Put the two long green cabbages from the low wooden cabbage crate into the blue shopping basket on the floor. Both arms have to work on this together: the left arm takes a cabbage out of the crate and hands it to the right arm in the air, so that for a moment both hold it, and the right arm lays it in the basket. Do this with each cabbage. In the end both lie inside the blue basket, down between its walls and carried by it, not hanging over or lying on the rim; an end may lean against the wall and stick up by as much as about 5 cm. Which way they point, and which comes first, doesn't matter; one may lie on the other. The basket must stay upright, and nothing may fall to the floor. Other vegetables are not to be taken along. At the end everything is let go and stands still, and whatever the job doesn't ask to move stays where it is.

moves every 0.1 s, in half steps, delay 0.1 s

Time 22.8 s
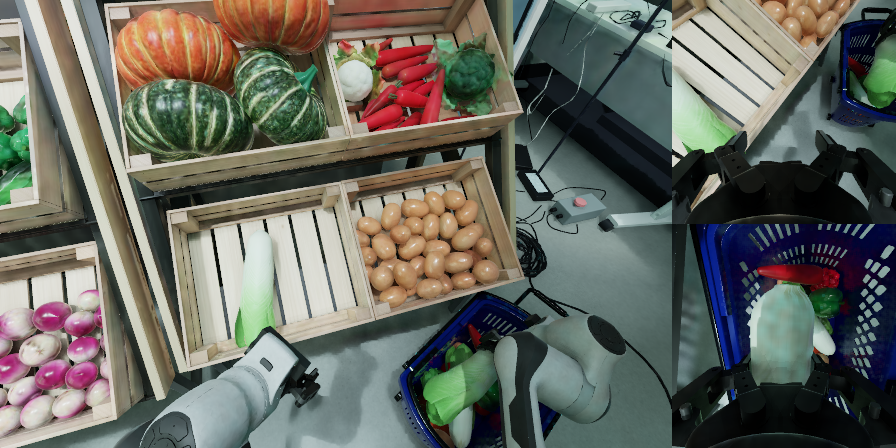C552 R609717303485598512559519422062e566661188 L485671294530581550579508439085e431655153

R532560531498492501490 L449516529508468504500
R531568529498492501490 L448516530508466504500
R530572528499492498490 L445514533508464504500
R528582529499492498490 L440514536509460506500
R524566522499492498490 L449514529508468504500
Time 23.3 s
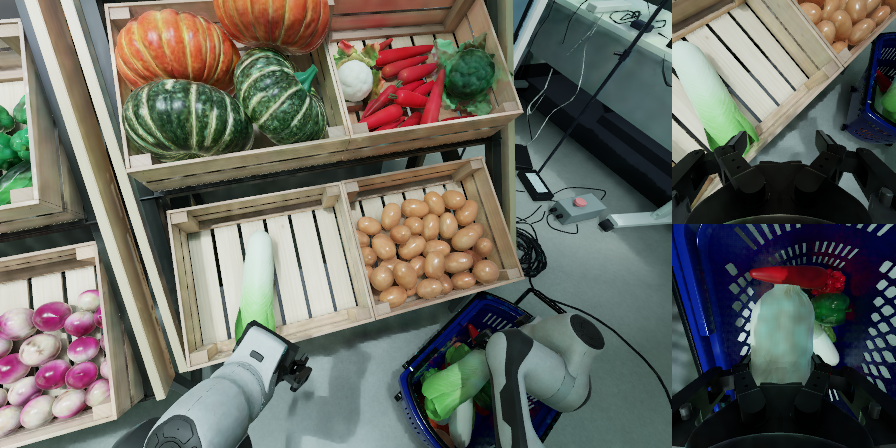C552 R612730307484598510559517422062e568665193 L478671300521579557589509455085e436656153

R519574516496492498490 L449514529508468504500
R515580514495492496490 L448514530508464504500
R514590512495492494490 L442514532508462504500
R511600509493492490490 L440514536509460506500
R509600506492490489490 L440514536508462504500
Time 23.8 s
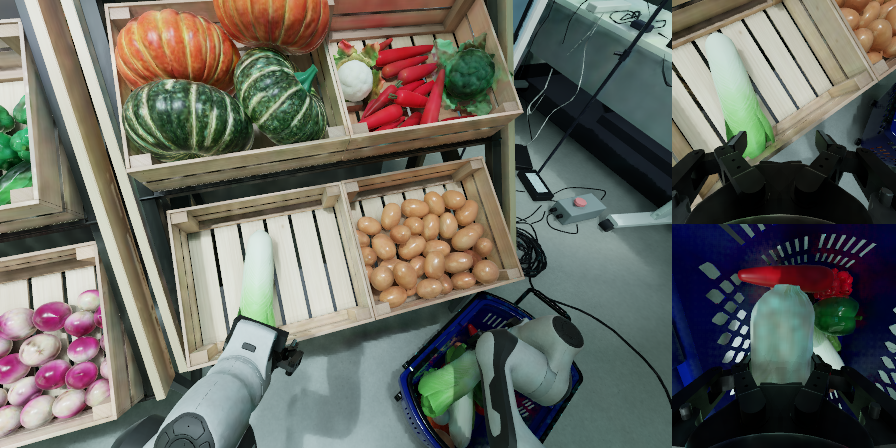C552 R613744310484598508559516421062e570669198 L471672305510578562596510472085e441656153

R510578503492490489490 L449512529508468504500
R511568502492492489490 L454512526506472505500
R513556501495492489490 L459510525506474505500
R514544499495494489490 L464510521506478505500
R514540499495494489490 L466510522505480504500
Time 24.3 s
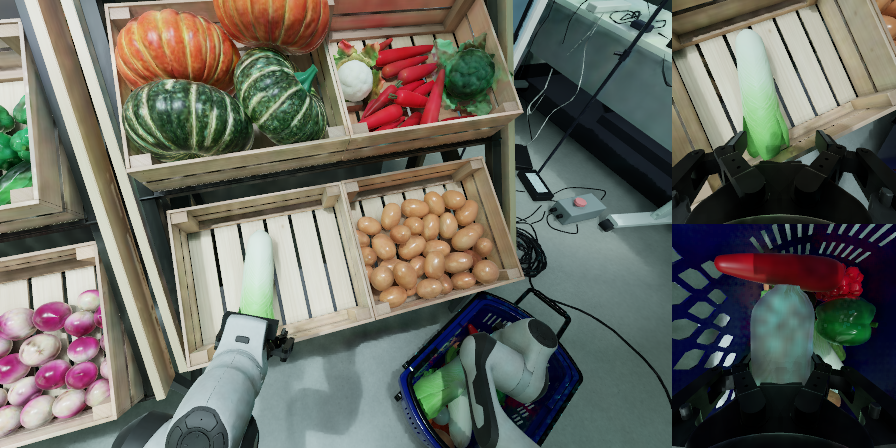C552 R612758311487599504561511422062e570672201 L465673309500576565599511488085e446656155

R514538499493496490490 L468510521505482504500
R514534499494496492490 L470510519505484504500
R516532501494496492490 L472508520505486504500
R516530501496496491490 L474510519505486504500
R516530501496496491490 L474510519504486505500
